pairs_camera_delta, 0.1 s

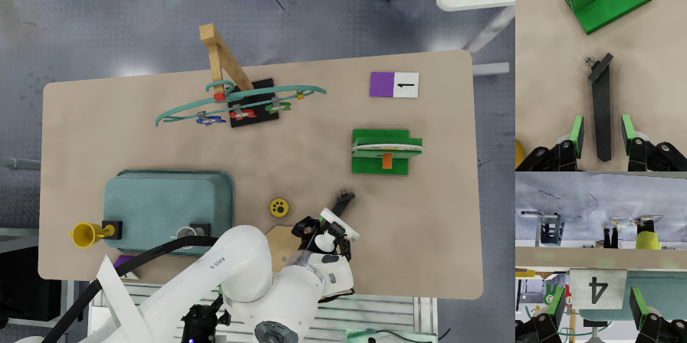R -128 283 854, 10 -82 56, -98 1 19, 77. L 177 127 799, 43 -41 80, 84 51 -19, 46. Camera 860, -19 -6 -98

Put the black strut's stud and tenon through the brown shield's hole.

R: position x=+0 y=+0 z=+0 grip=+3 | L: position x=+3 y=-4 z=+9 rotation rx=+0.5 ry=+0.0 rz=-0.4 grip=+1
